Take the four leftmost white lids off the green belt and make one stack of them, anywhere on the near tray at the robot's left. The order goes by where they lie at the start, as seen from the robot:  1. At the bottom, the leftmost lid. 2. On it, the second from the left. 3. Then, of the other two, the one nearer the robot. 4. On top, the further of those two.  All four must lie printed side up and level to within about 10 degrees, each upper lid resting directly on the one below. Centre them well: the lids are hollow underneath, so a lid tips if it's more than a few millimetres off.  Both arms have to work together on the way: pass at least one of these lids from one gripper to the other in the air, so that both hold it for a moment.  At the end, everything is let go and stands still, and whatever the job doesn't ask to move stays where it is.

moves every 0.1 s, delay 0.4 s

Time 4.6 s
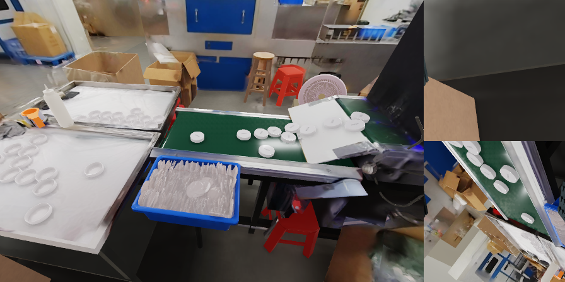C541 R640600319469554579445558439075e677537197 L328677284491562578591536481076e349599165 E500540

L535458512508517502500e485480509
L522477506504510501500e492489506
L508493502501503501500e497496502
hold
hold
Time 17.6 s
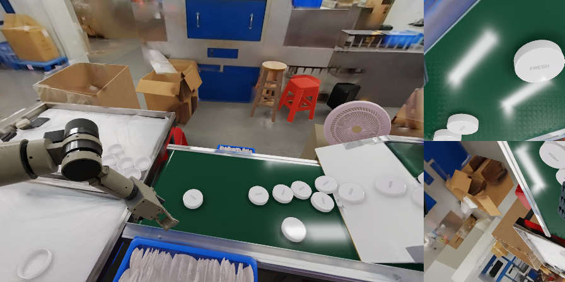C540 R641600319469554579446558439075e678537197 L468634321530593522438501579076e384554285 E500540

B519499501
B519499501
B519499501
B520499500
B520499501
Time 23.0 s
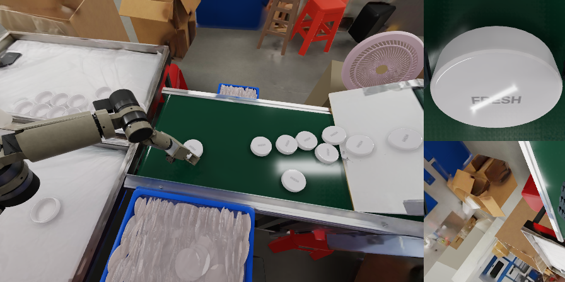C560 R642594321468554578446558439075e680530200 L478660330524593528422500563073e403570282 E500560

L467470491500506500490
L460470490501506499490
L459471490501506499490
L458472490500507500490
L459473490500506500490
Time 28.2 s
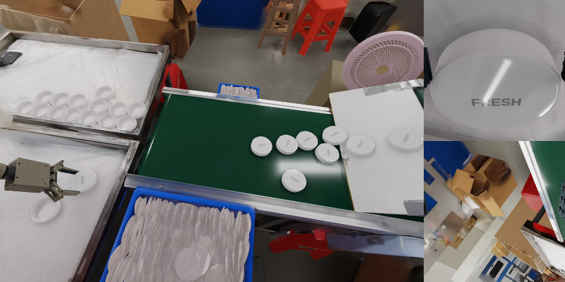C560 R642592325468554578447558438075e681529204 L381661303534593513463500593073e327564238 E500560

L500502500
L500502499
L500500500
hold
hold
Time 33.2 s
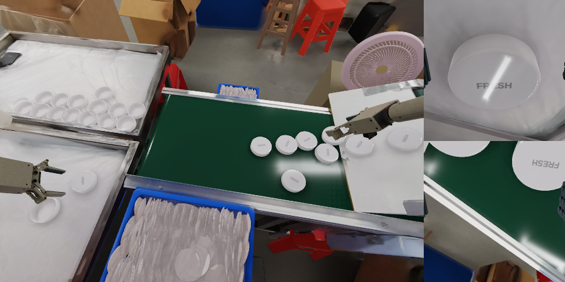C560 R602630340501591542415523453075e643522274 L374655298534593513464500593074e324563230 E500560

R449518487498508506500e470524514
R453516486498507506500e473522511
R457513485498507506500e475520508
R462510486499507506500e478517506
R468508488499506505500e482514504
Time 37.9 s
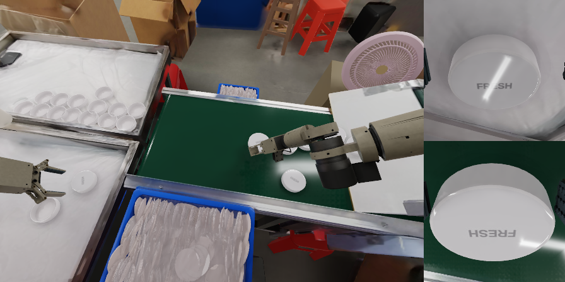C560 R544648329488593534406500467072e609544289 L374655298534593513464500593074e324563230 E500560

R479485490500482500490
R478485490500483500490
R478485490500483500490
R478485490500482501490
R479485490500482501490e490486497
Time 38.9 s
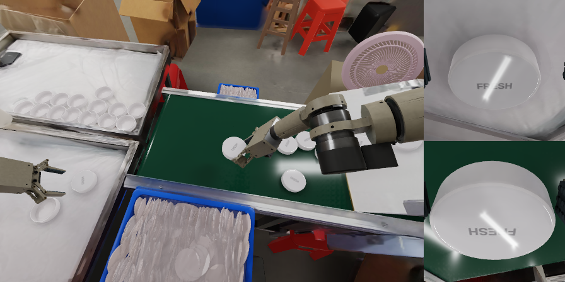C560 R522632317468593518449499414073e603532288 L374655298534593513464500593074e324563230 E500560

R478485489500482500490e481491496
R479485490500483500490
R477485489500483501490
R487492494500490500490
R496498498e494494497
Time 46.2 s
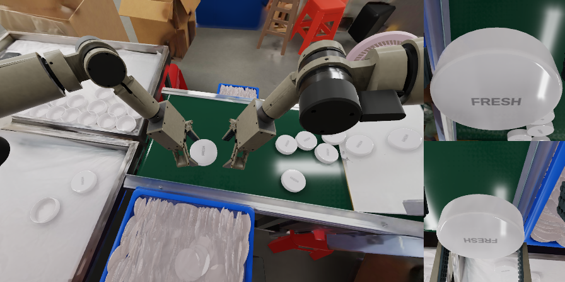C560 R509615308464593500499500400075e594523285 L487623312538592498500502600073e399550285 E500560

L427525510500492499490e442515482
L424527504500492499490e441515475
L421527498499492500490e443514470
L421526491499492501490e446512464
L423525485500492502490e450510460
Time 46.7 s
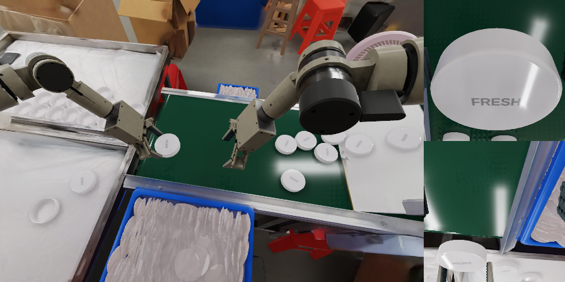C560 R509615308464593500499500400075e594523285 L456633322540592502489502599073e373556281 E500560

L427523479500493502490e455508456
L433520475500494502490e460505455
L439517473500494502490e466503456
L446515473500494502490e473501458
L456512475500495502490e479499464
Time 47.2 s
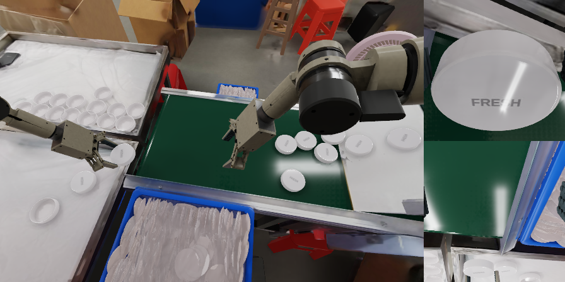C560 R509615308464593500499500400075e594523285 L414647318538592508475502597072e344563263 E500560

L466508478499496502490e485498470
L476505483499497502490e490499478
L486503490e494499486
L495501496e497499494
hold
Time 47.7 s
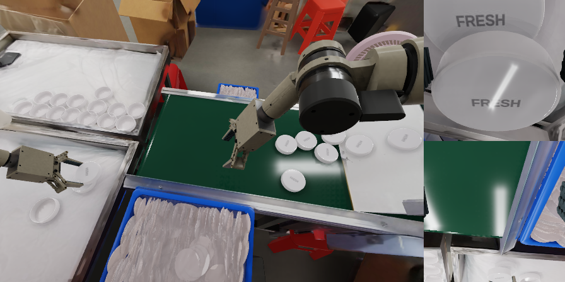C560 R509615308464593500499500400075e594523285 L386655304534593512465501594072e329564242 E500560

hold
hold
hold
L499503500
L498505499499500499490
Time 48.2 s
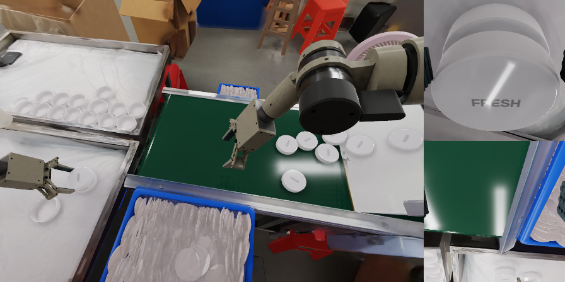C560 R509614311464593500499500400075e595522288 L381654303532594512463501593072e327562239 E500560

L499505499
L500506500
L500504500
L500502499
L500501500500500500514
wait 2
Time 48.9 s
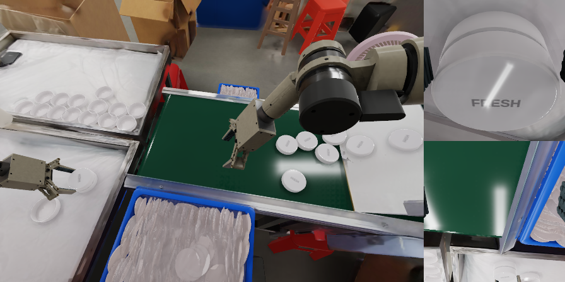C560 R509614311464593500499500400075e595522288 L380657303533594511463502593072e327563239 E500560

hold
hold
hold
L500501499
L499502499
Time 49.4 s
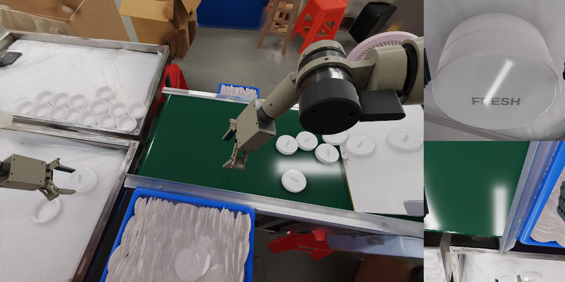C560 R509614311464593500499500400075e595522288 L380657303533594511463502593074e327563239 E500560

L498503499
L498503499
L496501498
L494499498
L488481496
L483463493
L490475498
L497494501
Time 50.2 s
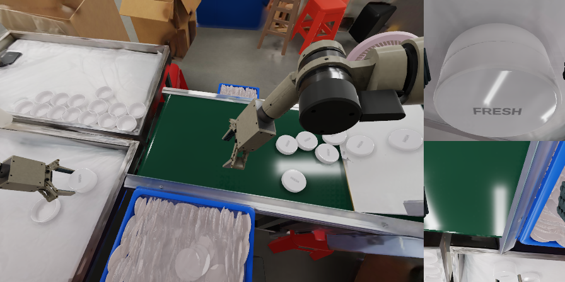C560 R509614311464593500499500400075e595522288 L379658302533594511463502593074e327563238 E500560

hold
hold
hold
hold
R505502503e505501501
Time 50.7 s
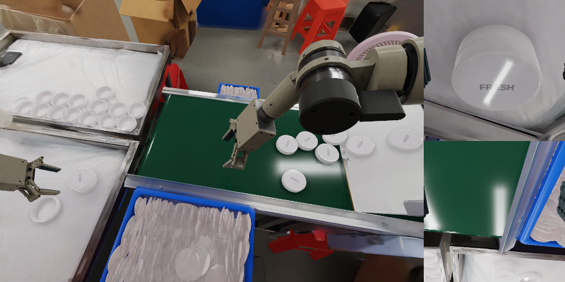C560 R509614311464593500499500400075e595522288 L374649301533594511463502593074e325560234 E500560

R520509510501501500500e517505503
R540519517e533509505
R558528519501502499500e546512505
R572534516502502498500e556515501
R581537508e564516495
R584538498500502499500e567517488
R581536486499503500500e565515482
R574532477e560513476
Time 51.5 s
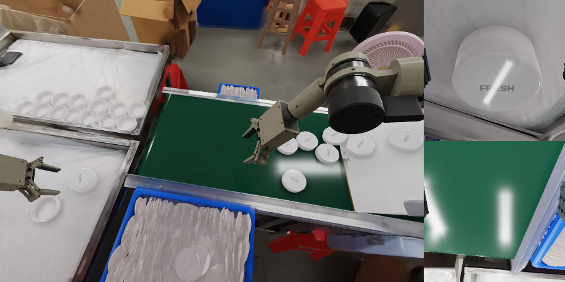C560 R529623319465593503497502400075e611526289 L374649300533594511463502593074e325560233 E500560

R563526472498501500500e552510474
R549519471497501501500e542507475
R536512476e531504478
R521507485499501501500e518502486
R507503494e506500495
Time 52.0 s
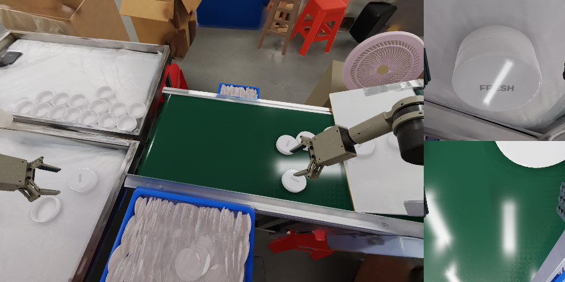C560 R570641313465594503495502400075e643533282 L374649301533594511463502593074e325560234 E500560

hold
hold
hold
hold
R499506500
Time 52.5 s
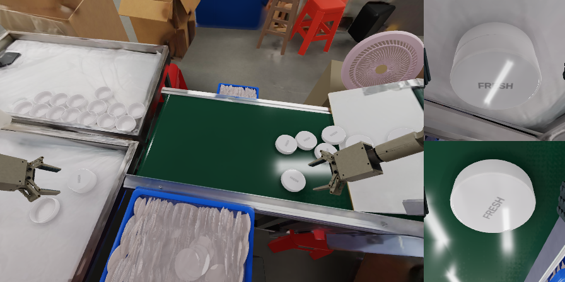C560 R583647302464593502493499400075e655537271 L374650298533594511463502593074e324561231 E500560

R497512501
R497514500
R498513500500499500500
R498513500
R497513501
R498511500
R496509500
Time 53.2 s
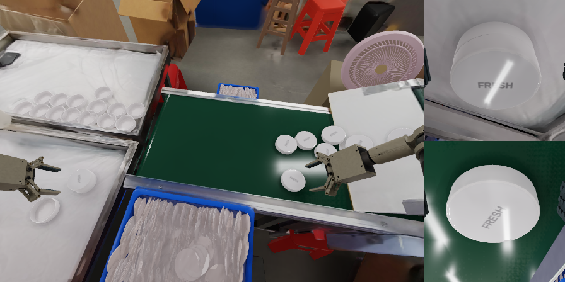C560 R582652302463593502494499400075e653539273 L374650298533594511463502593074e324561231 E500560

R495508500
R494505500
R493502500
R493500500
R494500500
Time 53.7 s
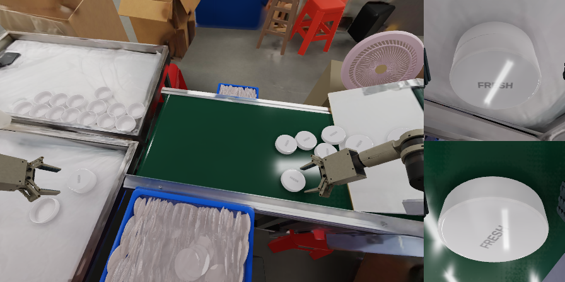C560 R580658302463593502494500400075e651543275 L374650298533594511463502593074e324561231 E500560

R497500501500500500481
R500500500500500500481
R500500500500500500483
R500500500500500500484
R500500500500500500484
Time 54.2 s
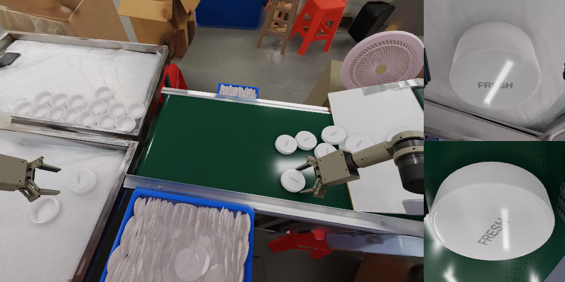C560 R577659302463593501494499400074e649544276 L374650298533594511463502593074e324561231 E500560

R501497500
R501493500
R500485501e500487498
R499478501e501483497
R500486501
R500496501
hold
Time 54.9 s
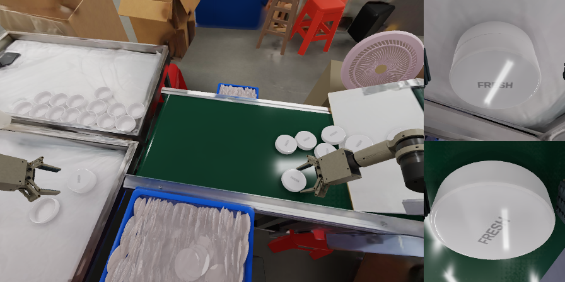C560 R577656302463593501494499400073e649543276 L374650298533594511463502593074e324561231 E500560

hold
R482487502
R465474503
R458471504500498500490
R458472504
R457472504
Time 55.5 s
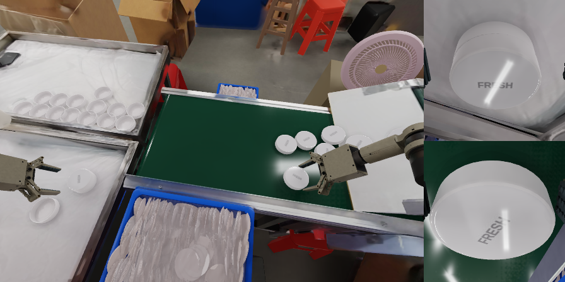C560 R575651302463593501494499400073e648538276 L374650298533594511463502593074e324561231 E500560

R457473504
R457473504e463481509
R457473504501499500490e461479507
R457473505
R456473504
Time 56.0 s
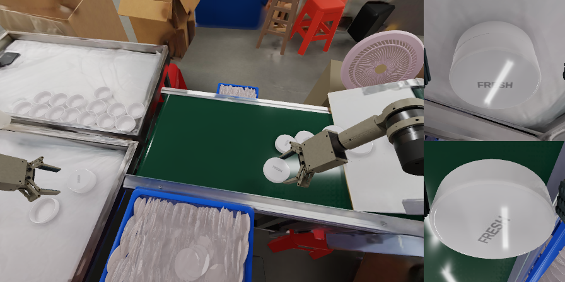C560 R554636304464593500496499400073e634531282 L374650298533594511463502593074e324561231 E500560

R456473504500499500490
R457473504e458483498
R456473503e456480495
R457474504501499500490
R456474503
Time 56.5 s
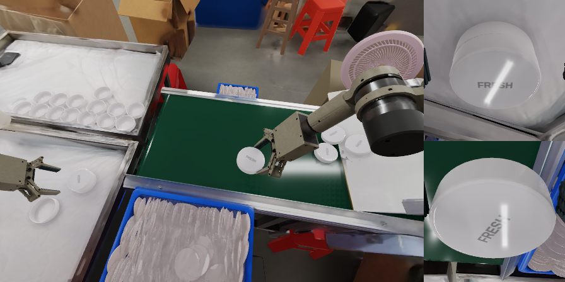C560 R533623306464593501497500400074e617524285 L374650298533594511463502593074e324561231 E500560

R456473503
R474485501e473492492
R493497499e490492495
hold
hold
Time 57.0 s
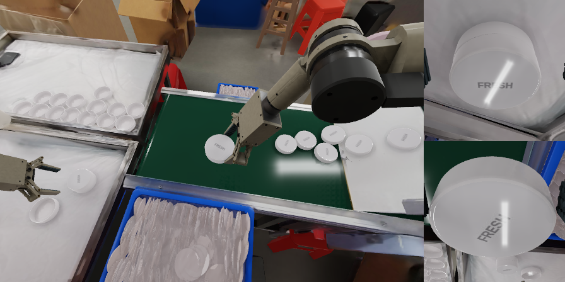C560 R508607308464593501498500400074e594519283 L374650298533594511463502593074e324561231 E500560

hold
L503499503e501500504
L511497508500501499500e504501512
L522494516500502498500e508501521
L532491523500503498500e512501530
L542487527500505498500e517500537
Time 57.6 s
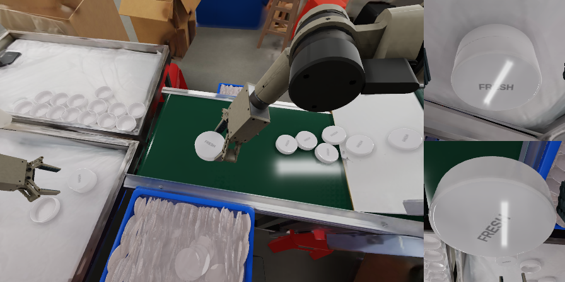C560 R503605308464593501498500400074e588517281 L374650298533594511463502593074e325561232 E500560

L552483530501506497500e523498543
L561479531501506497500e528496546
L568476529501506497500e535493548
L574473525501507497500e541490547
L577471519500508498500e548487546
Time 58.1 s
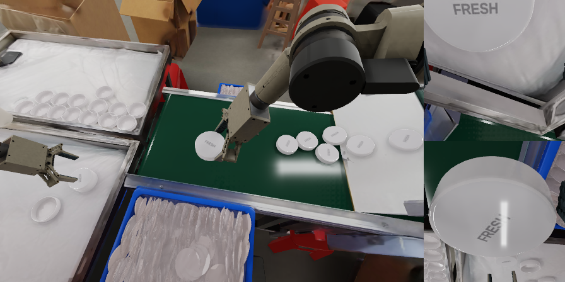C560 R504604311464593500498500400074e589516285 L391644312537593509469503595074e332560249 E500560

L580469513500508499500e553484542
L581469506501508500500e556482536
L580470498501508500500e558481530
L577472491501508501500e558480523
L571475486501507501500e557481516
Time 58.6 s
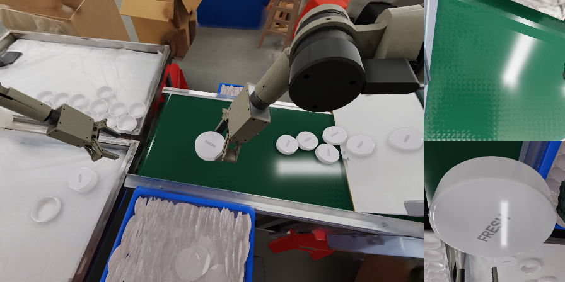C560 R504604311464593500498500400074e589516285 L430630325542590504481504598074e353555273 E500560

L565478481501507501500e554483510
L556482479501506502500e549484505
L547485479501505502500e543486502
L537489481500504502500e534490499
L526493485500503501500e525493498
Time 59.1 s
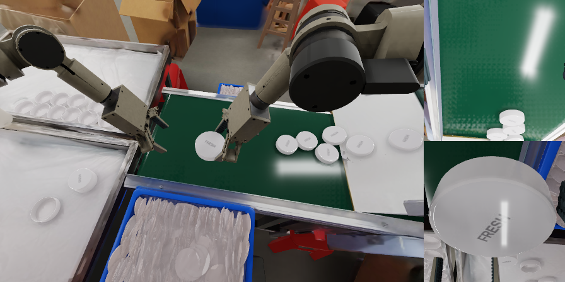C560 R504605308464593501498500400074e589517281 L470616318542591500495503600074e382547284 E500560

L515496492e513496499
L505499497e506498499
hold
hold
hold
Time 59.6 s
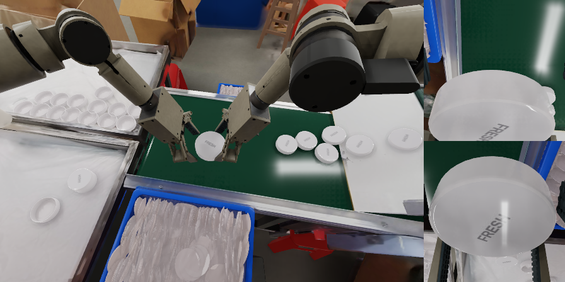C560 R504605308464593501498500400074e589517281 L490610309539592497503502600074e401541285 E500560

hold
L504496500500500501500
L508492500
L507493501
L505495501
L504497500
L503498500
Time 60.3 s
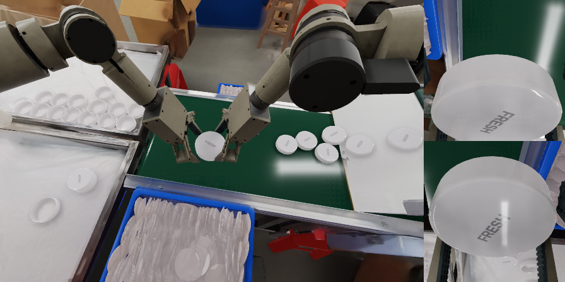C560 R504605308464593501498500400074e589517281 L492609308539592497503502600074e403540284 E500560

L502498500501500501481
L501499500501500501481
L500500500500500500484
L500500500500500500484
L500500500500500500484
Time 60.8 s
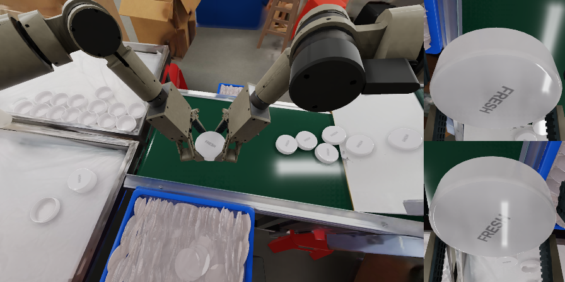C560 R504605308464593501498500400074e589517281 L494607309538592497503502600074e406539284 E500560

hold
hold
hold
hold
R500500500499499500514
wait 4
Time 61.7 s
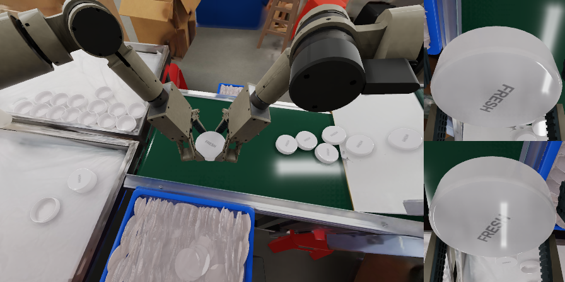C560 R504605308464593500498500400074e589517281 L495607309537593498503502600073e407538284 E500560

hold
R503498500
R506496500
R512491500e507483493
R517488500e510477491
R512493502
R503498501
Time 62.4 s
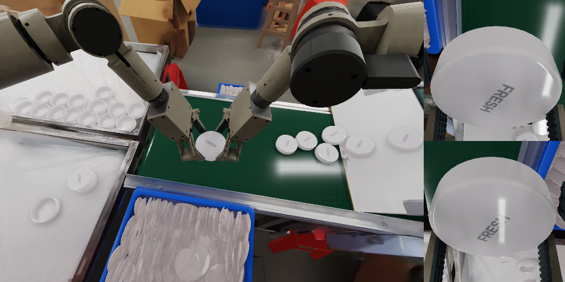C560 R505604308464593499499499400075e589517281 L495607309538593498503501600073e407538284 E500560

hold
hold
L497500502e497501501
L490503507500499499490e490503502
L479506514500498498490e479506503
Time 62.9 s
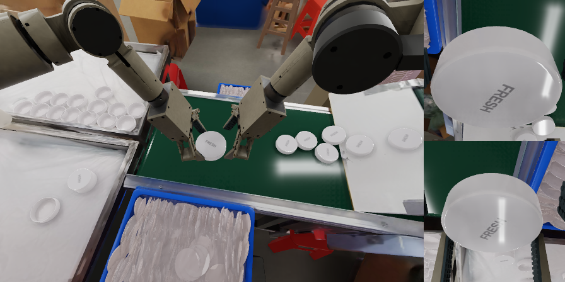C560 R509601308464593499499499400075e592511279 L495607309538593498503501600073e406538284 E500560

L467510519500497499490e470509503
L457514521499495499490e462512502
L449518522499494498490e453515499
L440523521500494498490e447517495
L432527518500493498490e442519490
L426530513499492499490e440520483
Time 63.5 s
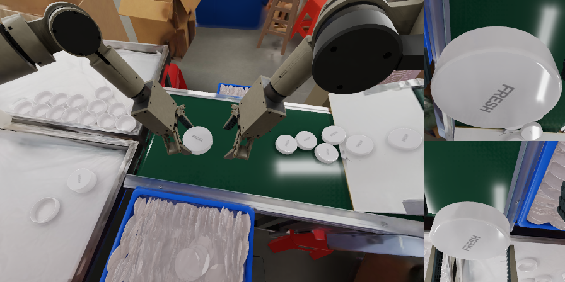C560 R509601308464593499499499400075e592511279 L486609314539592499500501600073e398541285 E500560

L422532506499492500490e441521477
L421533498500492500490e441521470
L421533491500492500490e443519463
L424532484499493501490e449516459
L427531478499493502490e454513456
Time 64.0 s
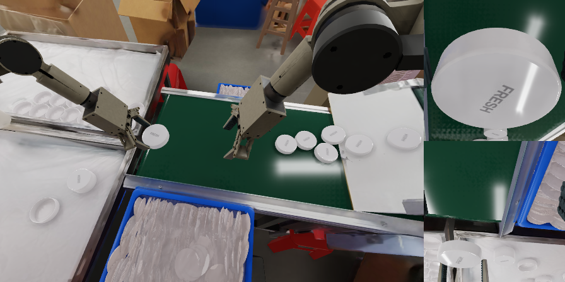C560 R509601308464593499499499400075e592511279 L448624324541591504486503599073e367551279 E500560

L432528473500493502490e459510453
L439524470500493502490e465507453
L447520470500494502490e473505457
L456516472499496503490e479503462
L466512476499497502490e486501470
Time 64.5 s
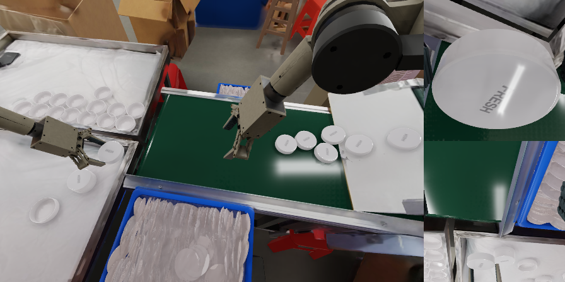C560 R509601308464593499499499400075e592511279 L407641317539592509473502596072e339560258 E500560

L476508483500497501490e490499476
L486504490e494499486
L495501496e498500495
hold
hold
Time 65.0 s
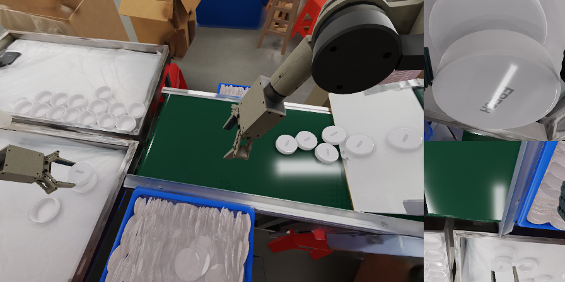C560 R509601308464593499499499400075e592511279 L383650302534593512464502593072e327562238 E500560

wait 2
L499502499499500501490
L497504499498500501490
L498504500
L500505500
L501504500
